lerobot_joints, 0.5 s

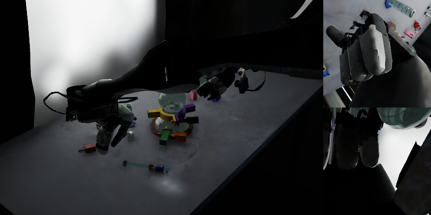R joints -37 -66 44 -96 -30 144, 367 60 185, 34 87 35, -63 -7 77, 62, tips 42 117 70, 45 30 77, 27 74 5, 40 74 -9, 51 73 -27. L joints 44 -70 117 86 -72 18, 473 319 52, -38 5 -92, 22 -96 -14, 33, tips 35 -103 70, 35 -44 71, 12 -75 5, 24 -76 -10, 38 -77 -26. Camera -248 942 737, 56 -66 -51, -76 -65 0
{"right_j1.pos": -37.1, "right_j2.pos": -66.5, "right_j3.pos": 43.6, "right_j4.pos": -96.3, "right_j5.pos": -29.9, "right_j6.pos": 143.7, "right_grip.pos": 64, "right_thumb_x.pos": 41.9, "right_thumb_y.pos": 116.8, "right_thumb_z.pos": 70.2, "right_index_x.pos": 44.8, "right_index_y.pos": 30.1, "right_index_z.pos": 77.3, "right_middle_x.pos": 26.8, "right_middle_y.pos": 74.4, "right_middle_z.pos": 4.5, "right_ring_x.pos": 40.3, "right_ring_y.pos": 74.3, "right_ring_z.pos": -8.8, "right_little_x.pos": 51.3, "right_little_y.pos": 72.9, "right_little_z.pos": -27.1, "left_j1.pos": 44.4, "left_j2.pos": -69.6, "left_j3.pos": 117.1, "left_j4.pos": 85.7, "left_j5.pos": -71.9, "left_j6.pos": 17.9, "left_grip.pos": 35, "left_thumb_x.pos": 35.4, "left_thumb_y.pos": -102.5, "left_thumb_z.pos": 69.5, "left_index_x.pos": 35.1, "left_index_y.pos": -43.5, "left_index_z.pos": 71.3, "left_middle_x.pos": 12.3, "left_middle_y.pos": -74.6, "left_middle_z.pos": 4.9, "left_ring_x.pos": 24.2, "left_ring_y.pos": -76.4, "left_ring_z.pos": -9.7, "left_little_x.pos": 37.9, "left_little_y.pos": -77.5, "left_little_z.pos": -25.8}

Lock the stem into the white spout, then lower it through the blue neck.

{"right_j1.pos": -37.1, "right_j2.pos": -66.6, "right_j3.pos": 43.4, "right_j4.pos": -96.4, "right_j5.pos": -29.8, "right_j6.pos": 143.9, "right_grip.pos": 18, "right_thumb_x.pos": 41.9, "right_thumb_y.pos": 116.8, "right_thumb_z.pos": 70.2, "right_index_x.pos": 44.8, "right_index_y.pos": 30.1, "right_index_z.pos": 77.3, "right_middle_x.pos": 26.8, "right_middle_y.pos": 74.4, "right_middle_z.pos": 4.5, "right_ring_x.pos": 40.3, "right_ring_y.pos": 74.3, "right_ring_z.pos": -8.9, "right_little_x.pos": 51.3, "right_little_y.pos": 72.9, "right_little_z.pos": -27.1, "left_j1.pos": 48.9, "left_j2.pos": -71.0, "left_j3.pos": 119.5, "left_j4.pos": 81.2, "left_j5.pos": -71.9, "left_j6.pos": 21.4, "left_grip.pos": 42, "left_thumb_x.pos": 35.5, "left_thumb_y.pos": -101.8, "left_thumb_z.pos": 69.4, "left_index_x.pos": 35.1, "left_index_y.pos": -44.1, "left_index_z.pos": 71.2, "left_middle_x.pos": 12.3, "left_middle_y.pos": -74.6, "left_middle_z.pos": 4.9, "left_ring_x.pos": 24.2, "left_ring_y.pos": -76.4, "left_ring_z.pos": -9.7, "left_little_x.pos": 37.9, "left_little_y.pos": -77.4, "left_little_z.pos": -25.9}
